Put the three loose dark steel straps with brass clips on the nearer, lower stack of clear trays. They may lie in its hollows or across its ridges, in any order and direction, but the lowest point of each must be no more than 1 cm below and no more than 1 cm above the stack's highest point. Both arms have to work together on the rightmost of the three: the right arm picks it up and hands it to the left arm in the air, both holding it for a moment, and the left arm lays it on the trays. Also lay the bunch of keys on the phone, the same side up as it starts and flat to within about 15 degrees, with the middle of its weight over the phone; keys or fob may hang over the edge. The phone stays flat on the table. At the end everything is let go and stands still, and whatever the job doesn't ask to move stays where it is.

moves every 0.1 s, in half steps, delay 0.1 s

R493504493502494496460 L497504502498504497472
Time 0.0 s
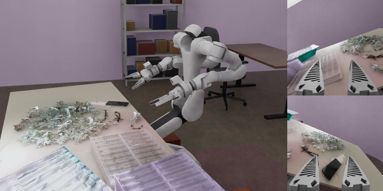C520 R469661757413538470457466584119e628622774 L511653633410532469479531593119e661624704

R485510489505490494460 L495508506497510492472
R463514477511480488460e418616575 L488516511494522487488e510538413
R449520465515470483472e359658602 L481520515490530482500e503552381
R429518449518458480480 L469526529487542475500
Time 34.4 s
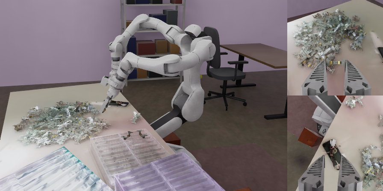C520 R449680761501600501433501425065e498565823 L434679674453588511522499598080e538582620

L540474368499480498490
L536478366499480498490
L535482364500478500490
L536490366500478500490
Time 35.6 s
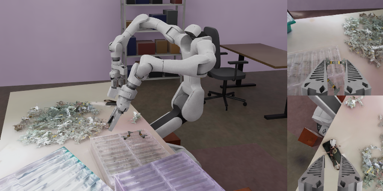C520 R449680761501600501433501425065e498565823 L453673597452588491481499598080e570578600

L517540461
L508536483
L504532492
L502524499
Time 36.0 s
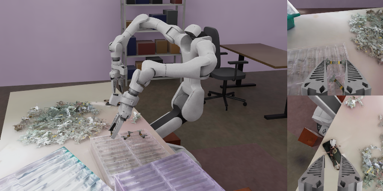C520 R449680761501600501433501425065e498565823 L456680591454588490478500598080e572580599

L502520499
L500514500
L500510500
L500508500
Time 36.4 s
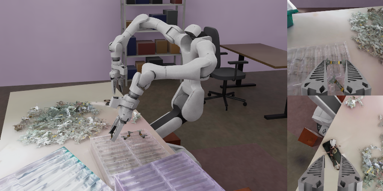C520 R449680761501600501433501425065e498565823 L456684590454588490478500597080e572582599

L500506500
L500504500
hold
hold
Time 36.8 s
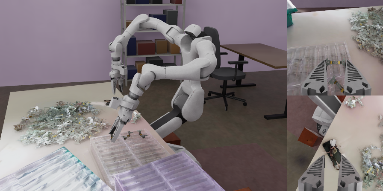C520 R449680761501600501433501425065e498565823 L456685590454588490478500597080e572582599

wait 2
L500500500500498500517
L500500500500500500517
L501498504502500499514
hold
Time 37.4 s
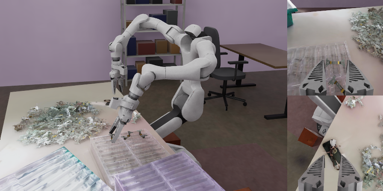C520 R449680761501600501433501425065e498565823 L456685590454588490477500597094e572582599

L503488501
L507478503
L512452504
L515434504
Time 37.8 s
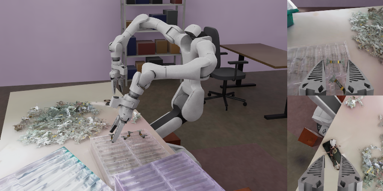C520 R449680761501600501433501425065e498565823 L457682591454588490477499597095e572581599

L519422504
L522420504
L517438503
L511458502
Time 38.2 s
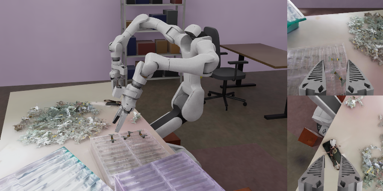C520 R449680761501600501433501425065e498565823 L461669592454588490477499597095e577576598

L506478501
L501490502
L499496503
L499496503
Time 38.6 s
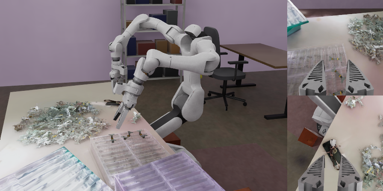C520 R449680761501600501433501425065e498565823 L462665592454588490477500597095e578575598

L499496503
L499496503
hold
hold
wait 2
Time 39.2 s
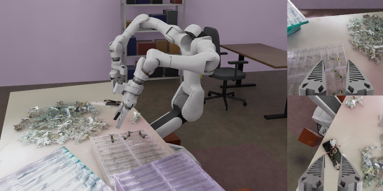C520 R449680761501600501433501425065e498565823 L462665592454588490477499597095e578574598

hold
hold
hold
hold
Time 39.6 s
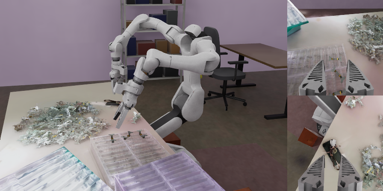C520 R449680761501600501433501425065e498565823 L462665592454588490477499597095e578574598

hold
hold
hold
hold
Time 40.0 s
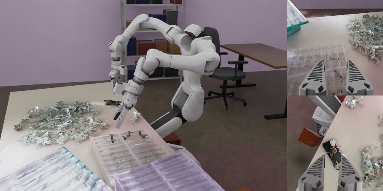C520 R449680761501600501433501425065e498565823 L462665592454588490477499597095e578574598

done
